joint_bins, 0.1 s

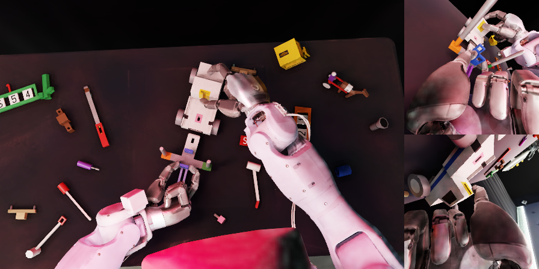R joints 28 -18 57 83 -124 2 -15, 535 -31 89, 33 63 -70, -92 38 -10, 62, tips -59 -53 201, -56 -127 203, -28 -75 101, -8 -76 93, 11 -84 84. L joints 7 -44 45 102 82 -22 -23, 347 56 73, 92 -39 1, -39 -92 -1, 21, tips -46 80 194, -45 110 193, -28 79 96, -7 80 91, 12 87 82. Camera 240 24 946, 20 -2 -98, -11 -99 0

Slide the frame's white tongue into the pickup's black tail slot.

128 129 128 126 128 127 129 174 128 128 128 128 128 128 128 128 128 128 128 128 128 128 128 128 128 128 128 128 128 128 0 128 128 128 128 128 128 128 128 128 128 128 128 128 128 128
